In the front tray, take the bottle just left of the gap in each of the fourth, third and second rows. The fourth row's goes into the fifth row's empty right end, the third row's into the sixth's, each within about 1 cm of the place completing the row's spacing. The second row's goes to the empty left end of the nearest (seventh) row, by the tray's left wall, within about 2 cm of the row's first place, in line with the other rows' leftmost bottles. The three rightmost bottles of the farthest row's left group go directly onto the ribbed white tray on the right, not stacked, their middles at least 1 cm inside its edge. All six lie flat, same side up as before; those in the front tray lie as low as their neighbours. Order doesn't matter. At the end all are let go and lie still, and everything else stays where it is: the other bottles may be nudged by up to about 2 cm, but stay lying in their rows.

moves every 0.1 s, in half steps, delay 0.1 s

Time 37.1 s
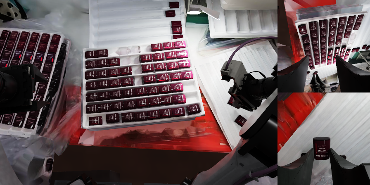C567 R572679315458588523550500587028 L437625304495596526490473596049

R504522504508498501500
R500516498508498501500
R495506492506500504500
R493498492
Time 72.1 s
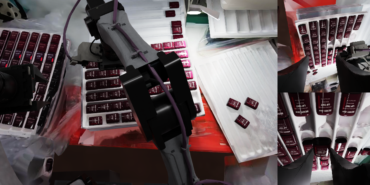C567 R488662339497600505489494599029 L437625304495596526490473596049

R655472426498496498490
R652470428500494498490
R648474430502492498490
R644482428500490498490
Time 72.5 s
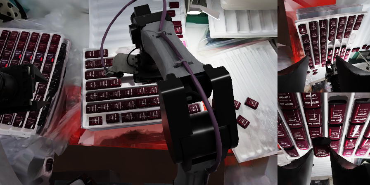C567 R514661327499600499492501600029 L437625304495596526490473596049

R618496440500490498490
R591508454502488498490
R552520473504488498490
R527526480504490498490
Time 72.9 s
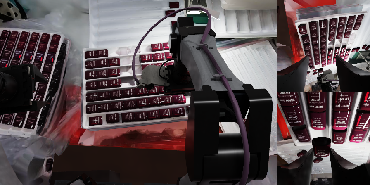C567 R533664318499600495492505600029 L437625304495596526490473596049

R511512489506492498490
R509498487504496498490
R509492489
R509490491
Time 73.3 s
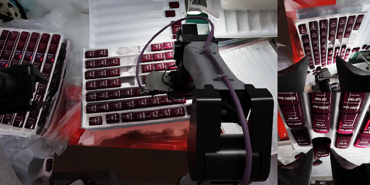C567 R534668317499600496488504599029 L437625304495596526490473596049

R509490491
R509490491
R508486493
R504486500506500498490
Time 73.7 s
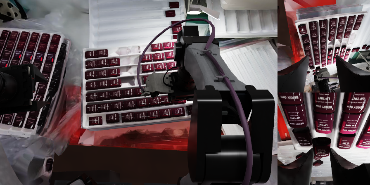C567 R535668316499600496488504599029 L437625304495596526490473596049

R504490500
R504498500
R502500498500500498504
R502500500500500498490
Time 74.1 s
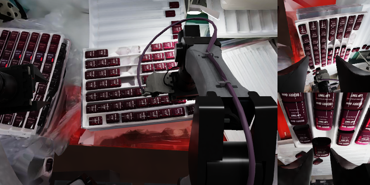C567 R535667316499600498488502599029 L437625304495596526490473596049

R500500500500500500493
R500500500500500500493
R500500500500500500493
R504504504
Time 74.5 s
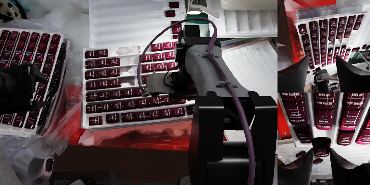C567 R535667316500600498488502599029 L437625304495596526490473596049

R508510505
R506516504
R504524500
R500530494
R500534494
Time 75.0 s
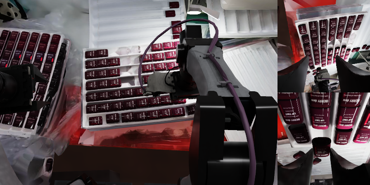C567 R536668318500600501488499599029 L437625304495596526490473596049

R499536492494500500490
R497536492492500501490
R497536490490500501490
R495534490490500501490
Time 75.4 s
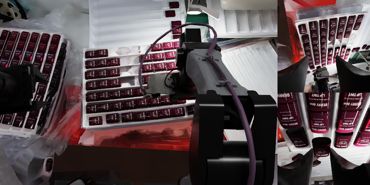C567 R536670318500600502488498599029 L437625304495596526490473596049

R495528492492500501490
R495524492492500501504
R495522492492498501514
R495522492492498501508
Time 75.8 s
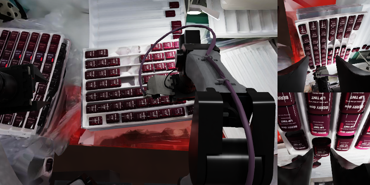C567 R536671318500600502488498599030 L437625304495596526490473596049

R495522492492498501500
R495520492492500501500
R497516492494500500500
R498508496
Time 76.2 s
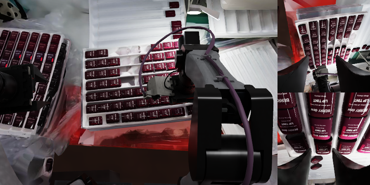C567 R536673317500600499488501599037 L437625304495596526490473596049

R500504498
R500488504504500500500
R501472508510500499500
R501448514518500499507
R501426520528500500507
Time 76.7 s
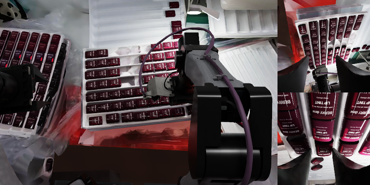C567 R536673317500600499488501599038 L437625304495596526490473596049

R499410522534500500509
R499408516534500500505
R500404500524500500500
R499396486514500499500
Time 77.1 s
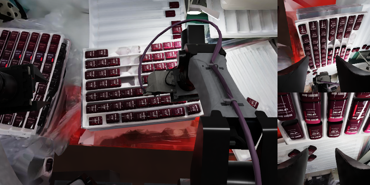C567 R536662320500599514488486598048 L437625304495596526490473596049

R499384478510500499500
R501368490516500499500
R500382498520500501500
R500404500518500501500
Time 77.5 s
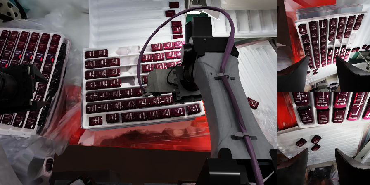C567 R536648314500599513488487598048 L437625304495596526490473596049

R500438502514500499500
R500458506512500499500
R501466508510500499500
R500466506510500499500
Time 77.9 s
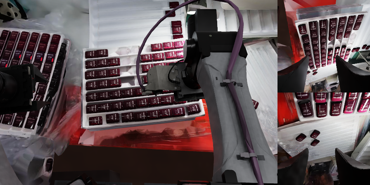C567 R536642313500599515488485598048 L437625304495596526490473596049

R501466508510500499500
R501466508510500499500
R500472506510500499500
R500482502506500500500
R500492500
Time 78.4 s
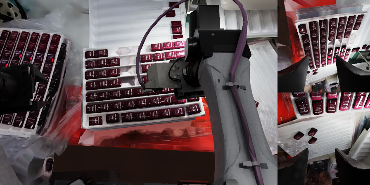C567 R536639314500598519488481597048 L437625304495596526490473596049

hold
hold
hold
hold
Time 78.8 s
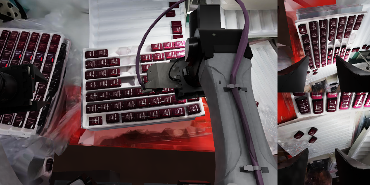C567 R536638314500598519488481597048 L437625304495596526490473596049

hold
hold
hold
hold
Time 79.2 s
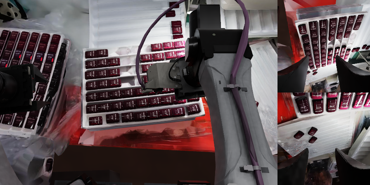C567 R536638314500598519488481597048 L437625304495596526490473596049

hold
hold
hold
hold
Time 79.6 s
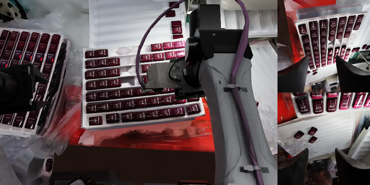C567 R536638314500598519488481597048 L437625304495596526490473596049

hold
hold
hold
hold
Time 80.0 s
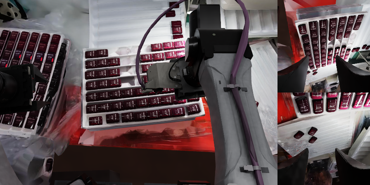C567 R536638314500598519488481597048 L437625304495596526490473596049

done
